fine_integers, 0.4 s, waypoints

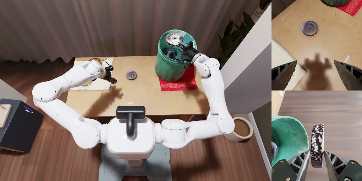R 568 -303 445, 85 50 -17, 14 8 99, 24. L 473 154 199, 30 -36 -88, -77 -64 -1, 73. Camera -191 -34 1238, 47 1 -88, 0 -100 -2
56796,-30258,44515,10008,17370,14705,2446,47281,15434,19938,25948,-12253,6463,7327

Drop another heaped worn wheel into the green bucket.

57930,-31069,44696,10027,17386,14581,0,47273,15451,19935,25948,-12251,6446,7396
